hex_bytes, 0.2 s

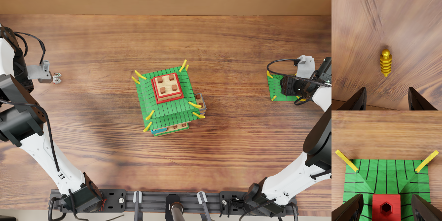R 444 792 416, 1 80 60, 100 0 -1, 46. L -504 752 367, -32 93 -17, 47 0 -88, 40. Camera 837, -1 93 36, 100 1 0

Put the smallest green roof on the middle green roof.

80080080080080080081C8037FA81F80080080093F
